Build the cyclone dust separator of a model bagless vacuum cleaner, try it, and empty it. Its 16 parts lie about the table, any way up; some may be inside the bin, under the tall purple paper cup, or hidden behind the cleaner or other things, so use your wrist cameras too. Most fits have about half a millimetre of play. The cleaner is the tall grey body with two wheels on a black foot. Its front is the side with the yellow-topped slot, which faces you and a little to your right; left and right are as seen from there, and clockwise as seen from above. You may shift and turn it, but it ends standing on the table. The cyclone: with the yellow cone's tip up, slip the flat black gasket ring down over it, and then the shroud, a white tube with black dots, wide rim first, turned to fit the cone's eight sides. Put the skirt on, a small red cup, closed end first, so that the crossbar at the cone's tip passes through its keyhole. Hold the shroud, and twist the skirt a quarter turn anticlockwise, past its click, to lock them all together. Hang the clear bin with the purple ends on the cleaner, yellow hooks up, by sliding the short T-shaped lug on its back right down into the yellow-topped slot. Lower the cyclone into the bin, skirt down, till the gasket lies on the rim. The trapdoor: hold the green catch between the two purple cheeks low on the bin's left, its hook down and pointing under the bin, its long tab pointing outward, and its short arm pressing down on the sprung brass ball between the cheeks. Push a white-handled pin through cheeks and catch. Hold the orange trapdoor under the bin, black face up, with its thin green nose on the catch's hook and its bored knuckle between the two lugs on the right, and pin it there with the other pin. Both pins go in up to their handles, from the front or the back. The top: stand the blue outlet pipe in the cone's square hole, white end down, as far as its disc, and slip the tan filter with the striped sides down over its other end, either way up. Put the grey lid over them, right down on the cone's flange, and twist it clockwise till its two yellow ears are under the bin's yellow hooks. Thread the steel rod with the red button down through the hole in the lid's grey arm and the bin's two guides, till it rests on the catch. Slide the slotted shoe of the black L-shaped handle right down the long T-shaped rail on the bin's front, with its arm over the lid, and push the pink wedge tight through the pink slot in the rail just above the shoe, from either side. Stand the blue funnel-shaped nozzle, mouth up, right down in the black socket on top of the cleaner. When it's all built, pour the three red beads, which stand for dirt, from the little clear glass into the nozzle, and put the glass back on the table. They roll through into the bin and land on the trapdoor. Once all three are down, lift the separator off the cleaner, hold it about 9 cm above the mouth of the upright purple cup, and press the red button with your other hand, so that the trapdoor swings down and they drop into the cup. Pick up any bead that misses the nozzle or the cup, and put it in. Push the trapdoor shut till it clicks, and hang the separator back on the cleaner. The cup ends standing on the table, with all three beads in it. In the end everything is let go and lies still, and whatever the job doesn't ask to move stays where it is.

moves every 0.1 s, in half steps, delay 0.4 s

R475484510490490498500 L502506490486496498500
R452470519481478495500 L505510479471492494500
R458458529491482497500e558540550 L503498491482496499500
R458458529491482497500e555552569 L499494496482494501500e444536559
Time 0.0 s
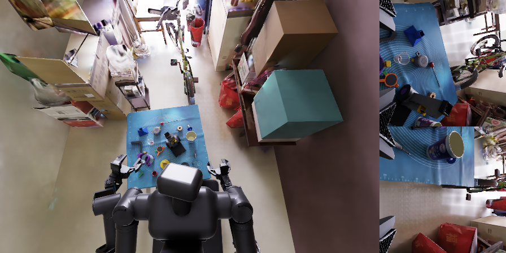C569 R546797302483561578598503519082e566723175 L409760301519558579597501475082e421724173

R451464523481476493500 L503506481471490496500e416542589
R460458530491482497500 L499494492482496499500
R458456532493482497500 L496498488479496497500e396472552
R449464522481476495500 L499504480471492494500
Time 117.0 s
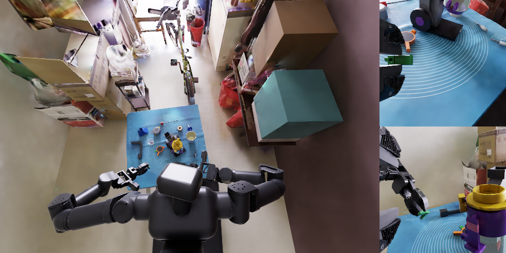C569 R472772286408533521530594484062e611720258 L419813288555570546469568434015e364694222

L510498511501486490490
L508498511501488492490
L508498511501488492490
L505498507501492494490
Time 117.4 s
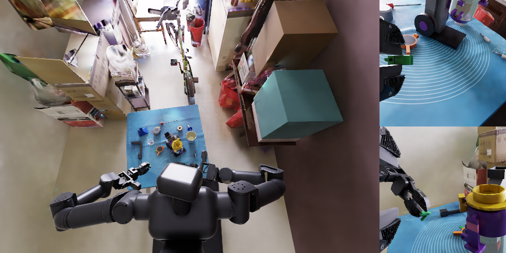C569 R472772286408533521530594484062e611720258 L421813290556566550479569431015e364696222

L505498503
L501496504
L501496504
L503498504
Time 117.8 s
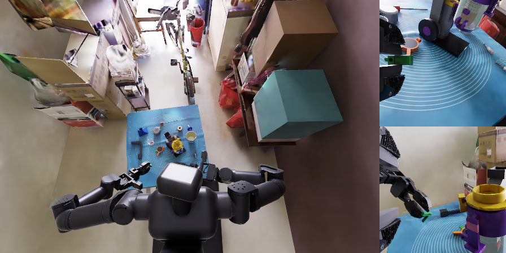C569 R472772286408533521530594484062e611720258 L422813291555563555489570430015e365698221

L503498504
hold
hold
L509498509501488490490
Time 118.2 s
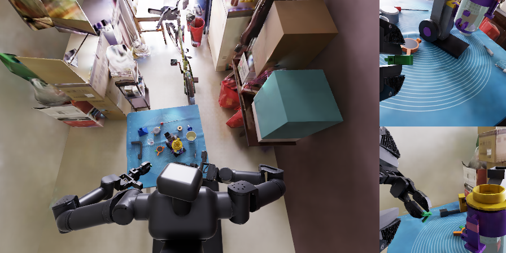C569 R472772286408533521530594484062e611720258 L422813291555563555490571430015e365698220

L516496516501474480490
L521498517500470476490
L521498519500470474490
L519498519502468473490
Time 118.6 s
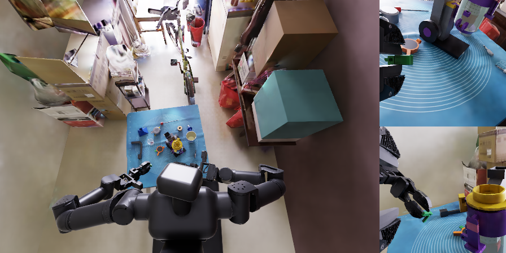C569 R472772286408533521530594484062e611720258 L422813292555562556492571430015e365700219

L519498519502468475490
L519500517502470475490
L519500517502470473490
L517502518502470473490
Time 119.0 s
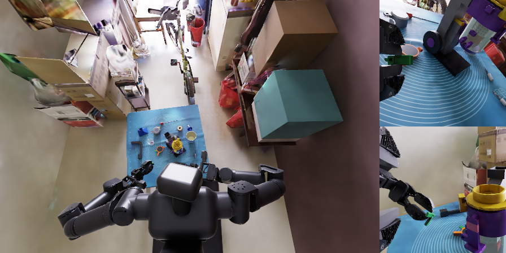C569 R472772286408533521530594484062e611720258 L426813295551553568519570431015e370708211

L517500518502470473490
L515502516502470473490
L514502514502470473490
L514504514502472473490
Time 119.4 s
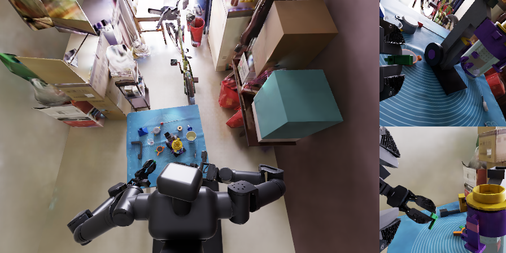C569 R472772286408533521530594484062e611720258 L429813298544543579546564439015e378717203

L514504514502472473490
L512506514502472475490
L512504512500474476490
L508504511500476476490
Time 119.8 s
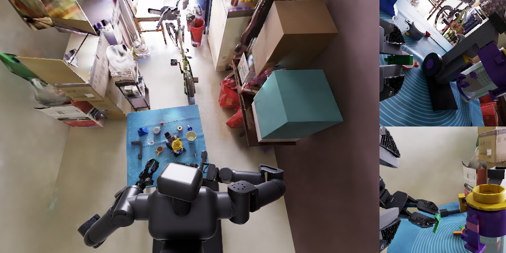C569 R472772286408533521530594484062e611720258 L432814300533535588569554452015e387725198

L505504509501478478490
L505506507501480480490
L505504507501480482490
L505506507501482482490
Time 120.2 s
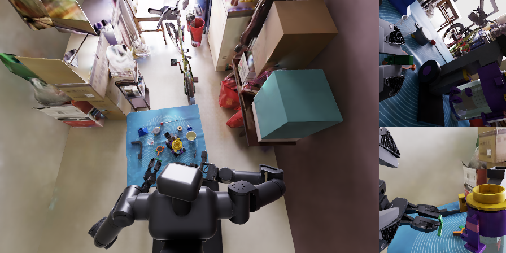C569 R472772286408533521530594484062e611720258 L434815302521530593586540468015e397732195

L505506505501482482490
L503506506500484484490
L503504506500486486490
L501502504500488486490
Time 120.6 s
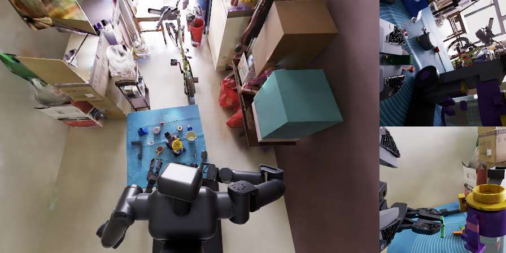C569 R472772286408533521530594484062e611720258 L435817303511527596594527481015e404736194

L501504504500488486490
L501504504500488488490
L503504504500490488490
L500506502501490490490
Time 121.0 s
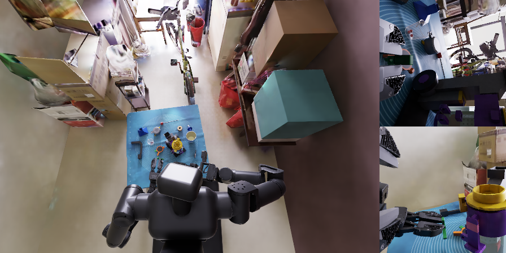C569 R472772286408533521530594484062e611720258 L436818304504526596598516492015e410739193

L500508502501492490490
L501514504501494494490
L501514504
L501512504e496508515
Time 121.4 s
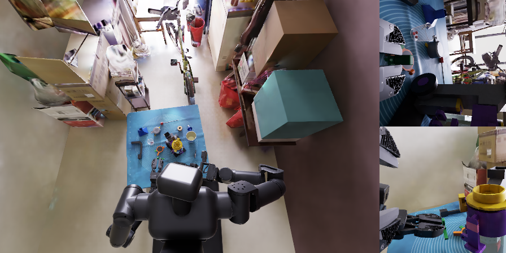C569 R472772286408533521530594484062e611720258 L436819304498527596600508500015e414741193

L501510504e490506516
L501510504
L500508502
L498508502
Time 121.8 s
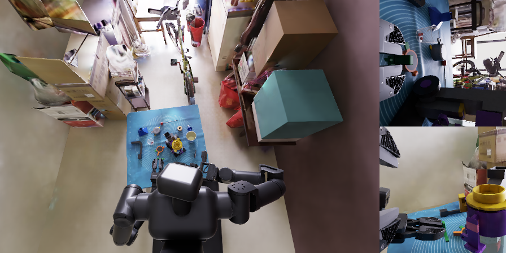C569 R472772286408533521530594484062e611720258 L436822304496527596600504503015e417743195

L501506504
L501502504
hold
hold
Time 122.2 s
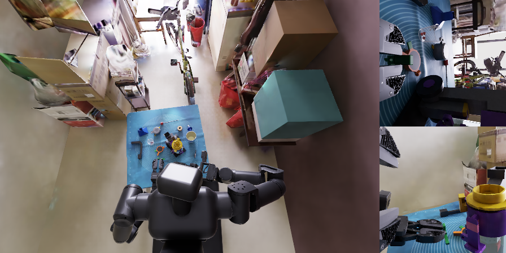C569 R472772286408533521530594484062e611720258 L436825304496526596600504503015e417744197

hold
hold
hold
hold
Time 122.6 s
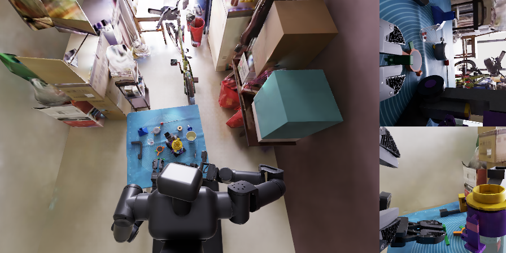C569 R472772286408533521530594484062e611720258 L436825304496526596600504503015e417745198

hold
L500504500
L500510500
L500510500
L502510500
L502510500
L502510500e492504513
L500504502e487502510
hold
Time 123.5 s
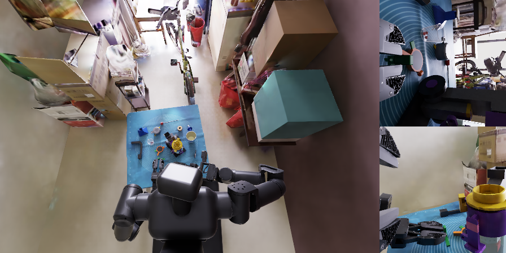C569 R472772286408533521530594484062e611720258 L436827304496526596600504503015e418746199

hold
hold
hold
hold
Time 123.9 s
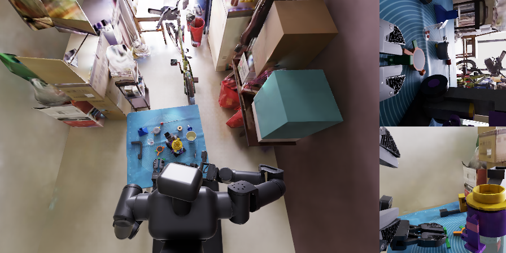C569 R472772286408533521530594484062e611720258 L436828304496526596600504503015e418747201

L498500498500500500514
L500500500500502500514
L500500500500502500512
L500500500500500500506
hold
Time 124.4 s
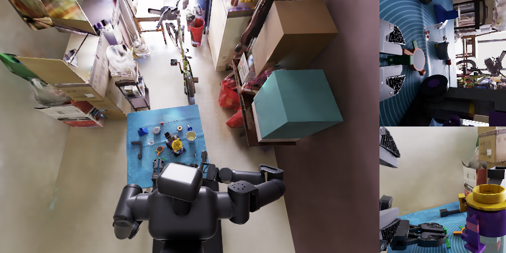C569 R472772286408533521530594484062e611720258 L436828304496526596600504503016e417747201

hold
hold
hold
hold
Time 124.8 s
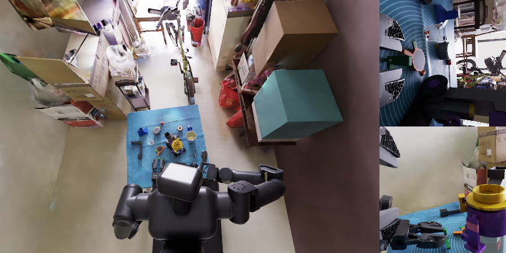C569 R472772286408533521530594484062e611720258 L436828304496526596600504503027e417746201

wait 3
L502496484
L501492467
L501488449
L500486443498502500500
L500490460494518503500
L499494480493534505500
L493494493493538505500
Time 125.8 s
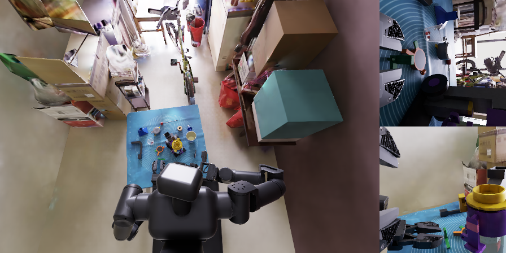C569 R472772286408533521530594484062e611720258 L436827301496526597600504503028e416745199

L493494495493538505500
L490494499493538505500
L488494504493540505500
L487492508493538505500
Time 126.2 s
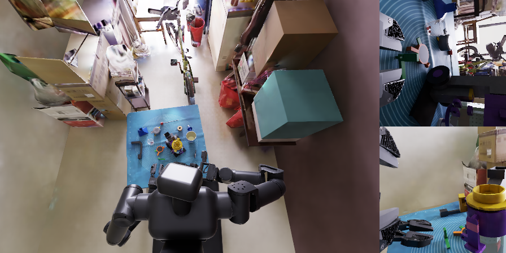C569 R472772286408533521530594484062e611720258 L437825294511529595599506487028e407739196

L484490515493538505500
L484490516493538505500
L483490519493538505500e457476539
L485490518493538505500e465482540
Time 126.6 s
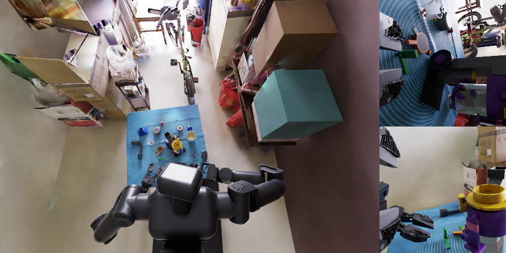C569 R472772286408533521530594484062e611720258 L435823294536535587591507459028e393733201

L479488523495536507500
L478490526495536507500
L479492525495536505500
L483494523495538505500
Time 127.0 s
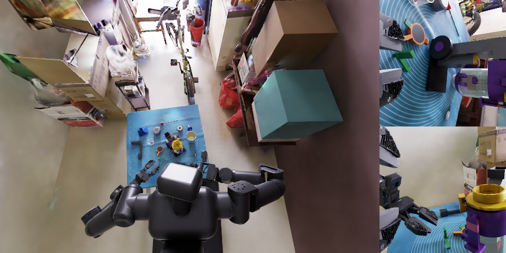C569 R472772286408533521530594484062e611720258 L433822296558541571576507435028e383728209

L485494522495536505500
L487496520497520505500
L490498518497520505500
L495500507494526503500
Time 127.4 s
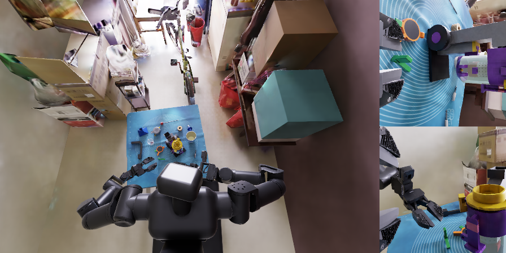C569 R472772286408533521530594484062e611720258 L430820300573546550554505416028e378726218

L494498517496520503500
L498500512497526505500
L499502508495534505500
L498498514498520502500
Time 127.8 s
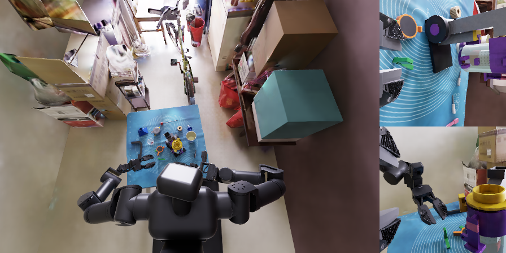C569 R472772286408533521530594484062e611720258 L429819302580549533537503407028e378727226

L502500514498520502500
L506506501493534505500
L506500511496522503500
L502496514
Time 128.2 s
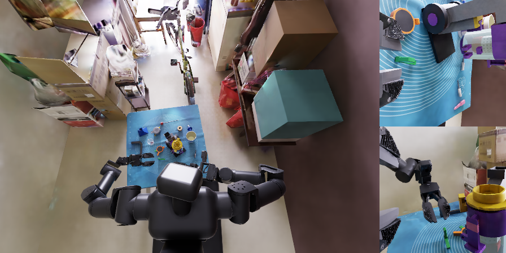C569 R472772286408533521530594484062e611720258 L428819304584552516518501402028e380730235

hold
hold
hold
hold
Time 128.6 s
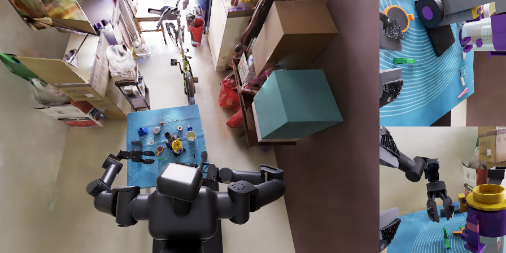C569 R472772286408533521530594484062e611720258 L429820305584554501503498400028e383733242

hold
L512508500
L524516500502502500500
L520514499
L516510500
L516512502
L518512499
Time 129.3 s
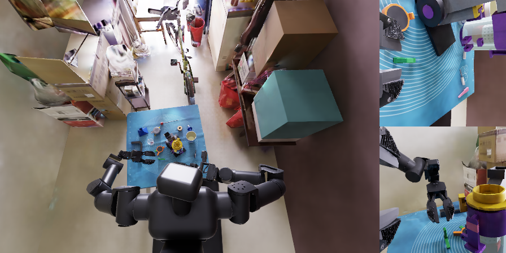C569 R472772286408533521530594484062e611720258 L430821305584554501502498400028e384734242

L512510500502500500500
L508508501
L508508501
L508506501
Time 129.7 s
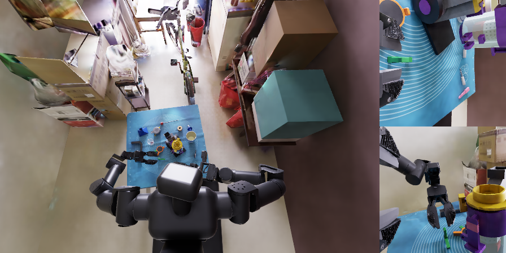C569 R472772286408533521530594484062e611720258 L434823304584554501501499400028e386736243

L506504501
L506504501
L508506501
L508506501
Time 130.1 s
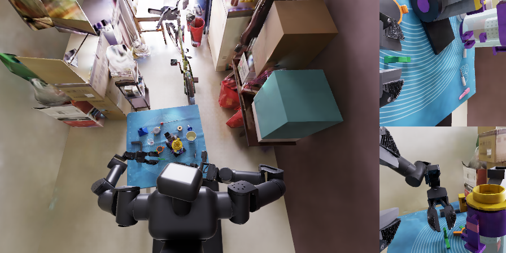C569 R472772286408533521530594484062e611720258 L436825304584554501501500400028e387737243

L504504499
hold
L500502500500500502472
L498502500500500502472
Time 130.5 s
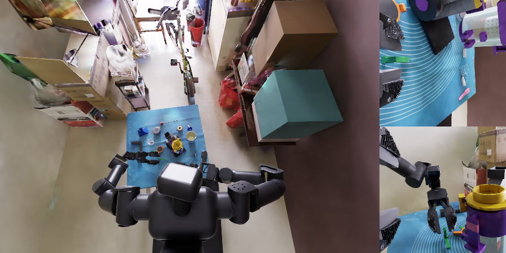C569 R472772286408533521530594484062e611720258 L438826304585553501501500400028e388737244

L498502498498500502480
L498502498498500500492
L498502498500500500492
L498504498500500500492
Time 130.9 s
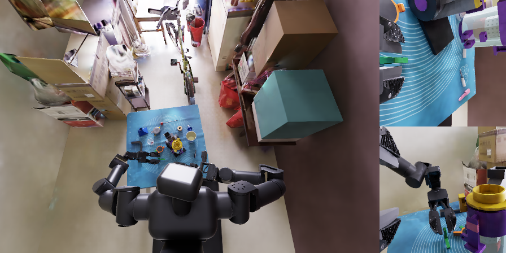C569 R472772286408533521530594484062e611720258 L439826305584554501501500400014e388738244

L498504498
hold
hold
hold
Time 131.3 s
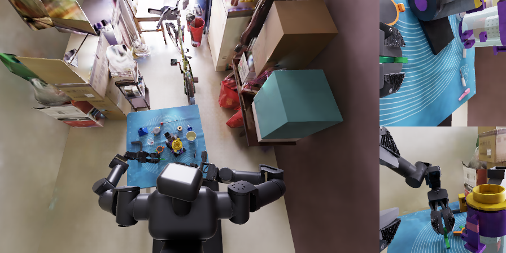C569 R472772286408533521530594484062e611720258 L438826305584554501501500400008e388738244

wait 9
R517524493
R537548488504500497500
R548566483503500493500
R526540486
R523534489508500485494
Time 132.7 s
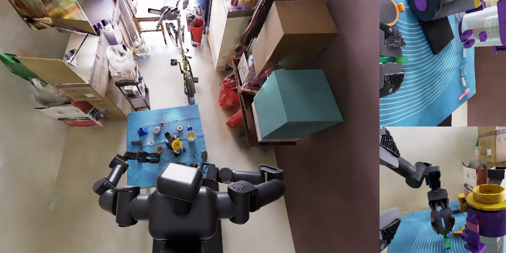C569 R473772286408532521529594485062e612720257 L438826305585553501501500400008e388738244

R528536488516498473494
R532538483518498469492
R526534484520500469494
R526534484520500471492
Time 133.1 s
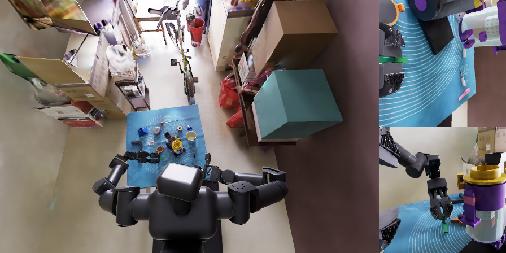C569 R480781284409535522533594488062e613718255 L438826305585553501501500400008e388738244

R526534482518498471494
R528536484520500471492
R526534484520500471494
R527538480518500471492
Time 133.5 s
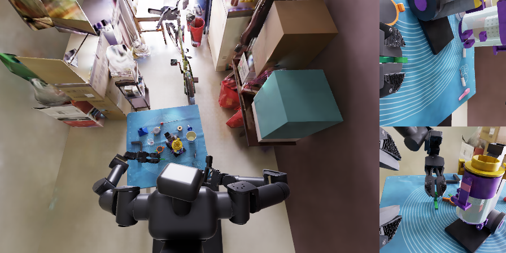C569 R486789282419551528554584502054e615718252 L438826305585553501501500400008e388738244

R528538484520500471494
R530544481522500470493
R528542484522500470495
R530544481520500471493
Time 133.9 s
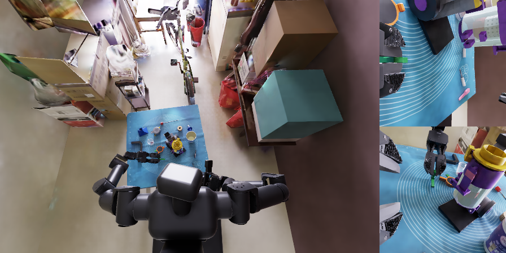C569 R493796280432563537572568515046e614720250 L438826305585553501501500400008e388738244

R530544483522500472495
R530546483524500472500
R528546486524500472500
R526544486524500474500
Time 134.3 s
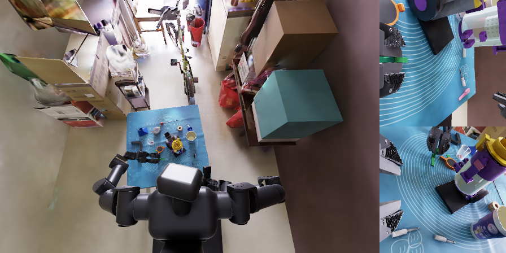C569 R499804279447569549585547525039e611725247 L438826305585553501501500400008e388738244

R527544488526498474500
R527548490525498476500
R523546493521498481500
R519538493516500485500
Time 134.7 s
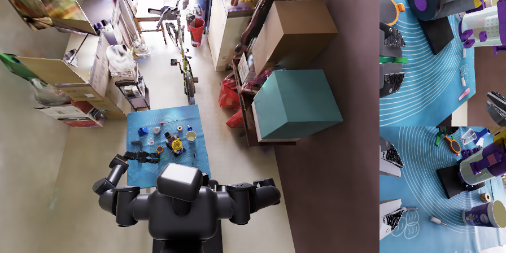C569 R505812277461567563592524532035e606731244 L438826305585553501501500400008e388738244

R512530500507500493500
R507526505
R505520507
R503516506
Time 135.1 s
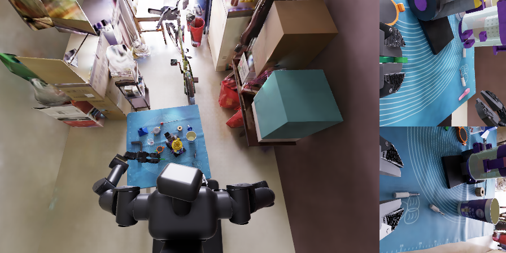C569 R510820277470560574593503535035e601737242 L438826305585553501501500400008e388738244

R501514506
R501514506
R501514506
R503514504
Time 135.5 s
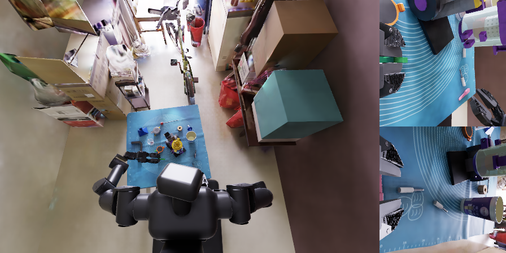C569 R512824277471559575593501536035e599739241 L438826305585553501501500400008e388738244

R500508502
hold
hold
hold
